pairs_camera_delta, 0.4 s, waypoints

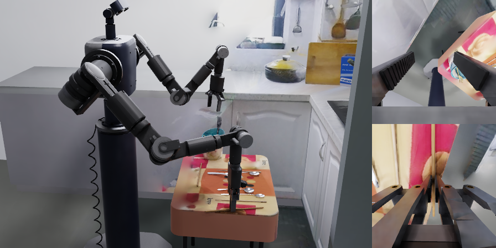R 194 347 1702, -1 94 35, 13 35 -93, 6. L 155 -85 2290, -9 93 36, 57 34 -75, 74. Camera 926, 0 -94 -34

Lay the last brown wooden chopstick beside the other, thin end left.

R: position x=-1 y=-42 z=-15 rotation rx=+0.0 ry=+0.1 rz=-0.1 grip=-6 | L: position x=-2 y=+1 z=+1 rotation rx=+0.0 ry=-0.1 rz=+0.1
